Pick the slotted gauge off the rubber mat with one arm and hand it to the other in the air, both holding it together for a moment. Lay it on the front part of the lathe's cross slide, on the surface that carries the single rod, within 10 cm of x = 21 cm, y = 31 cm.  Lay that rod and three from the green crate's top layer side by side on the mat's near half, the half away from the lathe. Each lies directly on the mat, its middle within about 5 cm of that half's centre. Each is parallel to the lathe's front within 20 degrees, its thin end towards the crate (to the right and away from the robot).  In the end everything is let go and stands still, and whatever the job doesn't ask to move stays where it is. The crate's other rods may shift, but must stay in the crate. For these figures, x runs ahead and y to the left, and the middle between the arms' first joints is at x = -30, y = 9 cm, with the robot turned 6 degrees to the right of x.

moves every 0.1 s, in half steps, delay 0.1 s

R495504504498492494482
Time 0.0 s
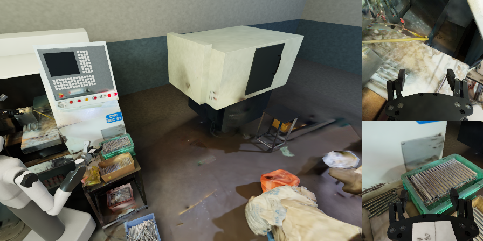C537 R319774523501525597600498500070e281802406 L161711560541558571587500450070e091704457

R492510506495482489482
R489516509492476486488
R487520512489472483500
R486520514490468480500
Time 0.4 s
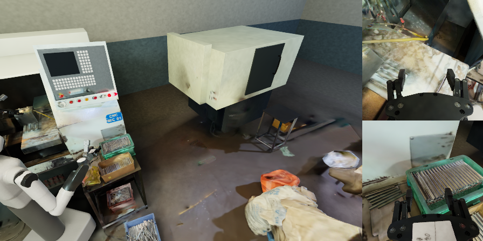C537 R316776524489529595599491514053e288800405 L161711560541558571587500450070e091704457

R488520513490468480500
R488522513490468480500
R486520514489466479500
R486520514489466479500
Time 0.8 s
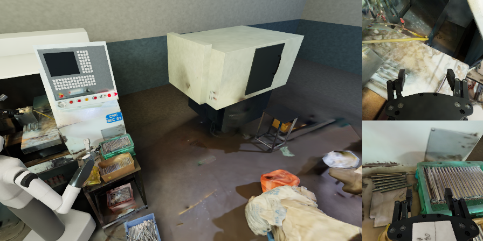C537 R313780527474536589592481534053e301794405 L161711560541558571587500450070e091704457

R486518514490468480500
R486520514490468480500e569440515
R488520513490466480500e571432516
R492524512488468477500
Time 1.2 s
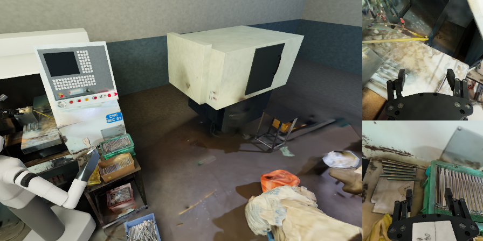C537 R308784530457548576575472560053e315783410 L161711560541558571587500450070e091704457

R491520515489468479500
R487516516492466480500e542442543
R490516517492468480500e539440547
R493520514489468479500
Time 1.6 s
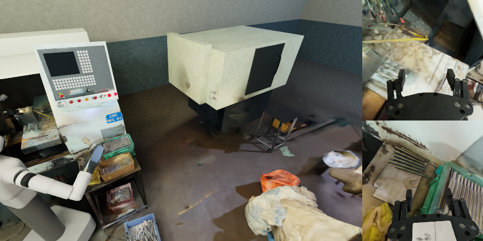C537 R305788532449559563556467576053e323774416 L161711560541558571587500450070e091704457

R488518513489466479500
R483512518492468482500
R482512520492468482500e522428554
R489516515491466478500e523412555
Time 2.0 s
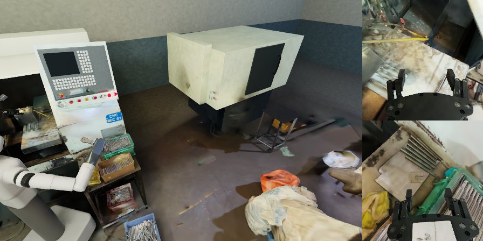C537 R302793534445571543528467590053e327764429 L161711560541558571587500450070e091704457

R497516514490468476500
R493516516491468478500
R487514516492466480500
R487516516491466478500
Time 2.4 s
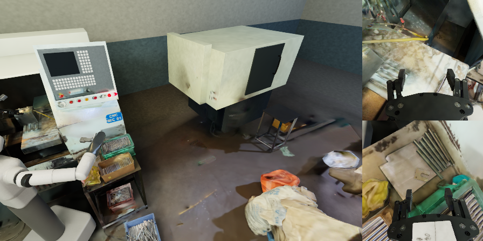C537 R300797536447581527504471596053e329750439 L161711560541558571587500450070e091704457

R492518516491468478500
R490520517491466478500
R491522515493466477500
R491522515495466476500
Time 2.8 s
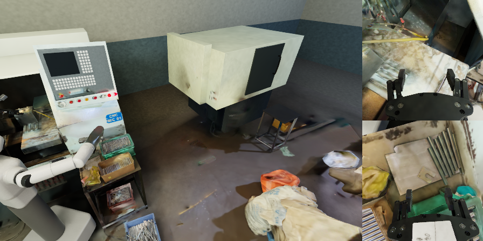C537 R296801539454588509477478595053e324736454 L161711560541558571587500450070e091704457

R491526515493466477500e439458566
R489528515495466478500e433472564
R492530516497466477500
R490536513498464479500
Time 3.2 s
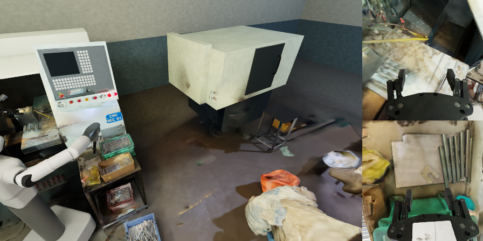C537 R294806541467594496451487586053e312728467 L161711560541558571587500450070e091704457

R486542512499464481500
R485548511501464482500
R486552512504464483500e453504528
R488560507507464486500e465500521
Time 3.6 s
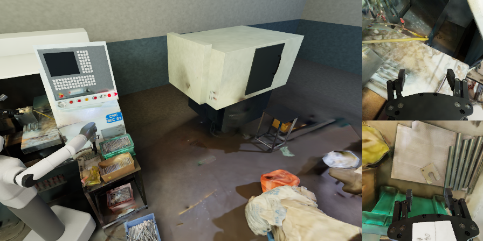C537 R292815544484598490427496569053e301731475 L161711560541558571587500450070e091704457

R496560506509466485500
R497540499505478491500
R491534499505482496500
R494534502507482495500
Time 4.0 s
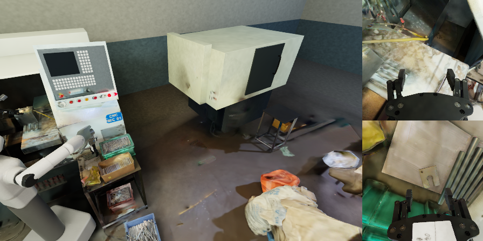C537 R291825546494600494415498553053e297731477 L161711560541558571587500450070e091704457

R493534499505484496500
R493528499503486497500e504520498
R494520500501490497500e504518498
R491518499503494501500
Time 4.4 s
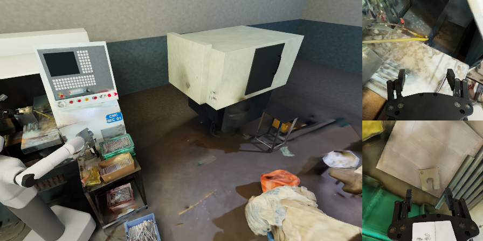C537 R291831547499600497410500543053e298733477 L161711560541558571587500450070e091704457

R496516502504494498500
R497516499502492499500
R497516499502492499500
R497516499502492499500
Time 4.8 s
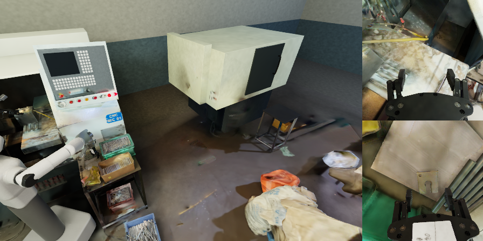C537 R290834547499600499408500538053e298735477 L161711560541558571587500450070e091704457

R497512499
R497508497
R497504499
hold
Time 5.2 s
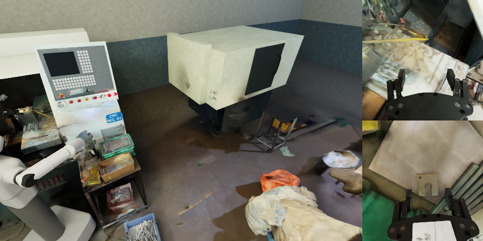C537 R290835547500600500407500536053e298736477 L161711560541558571587500450070e091704457

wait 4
R499506498
R499510498
R499512498
R500512500
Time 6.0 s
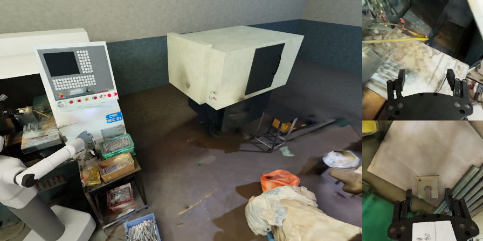C537 R289837547499600500406500535053e298736477 L161711560541558571587500450070e091704457

R500512500
R499512498
R500510500
R500510500
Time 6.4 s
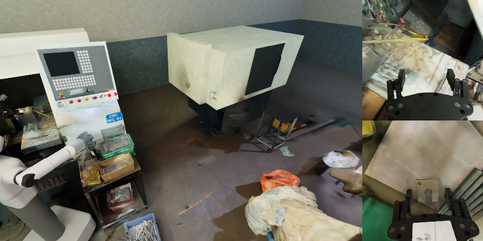C537 R289839547499600500407500535053e297738477 L161711560541558571587500450070e091704457

R500512500
R500514500
R500512500
R499512498
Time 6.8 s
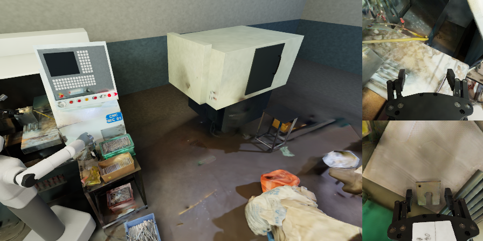C537 R289841547500600500407500536053e296739477 L161711560541558571587500450070e091704457

R499512498
R500512500
R500500500
hold
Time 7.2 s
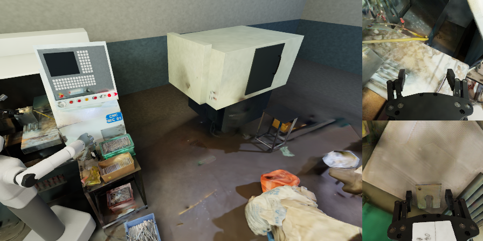C537 R289843547500600499406500535053e295741478 L161711560541558571587500450070e091704457

R500498500
hold
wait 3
R502500499500500500490
R502502499500500500490
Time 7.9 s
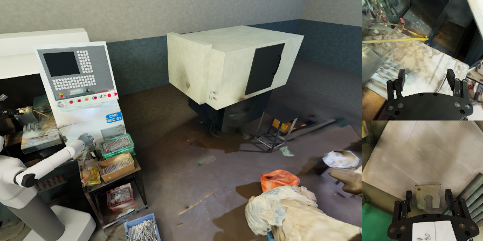C537 R289843547500600500406500535052e296740478 L161711560541558571587500450070e091704457

R500502500500500500460
R498502501500500500460
R500502500500500500463
R500502500500500500463
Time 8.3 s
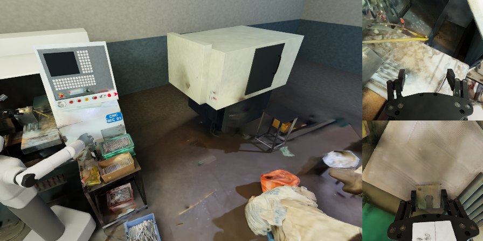C537 R289843547500600500407500536038e296740478 L161711560541558571587500450070e091704457

R500502500500500500463
R499474498
R497448499
R489434500496514506490
R477438497492530512490
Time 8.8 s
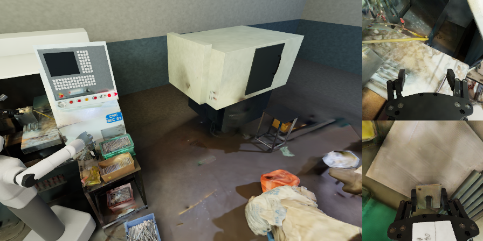C537 R289839546500600499407500536038e297737477 L161711560541558571587500450070e091704457

R474454494490534513490
R475466493490534513490
R473474492490534513490
R473474492490536513490
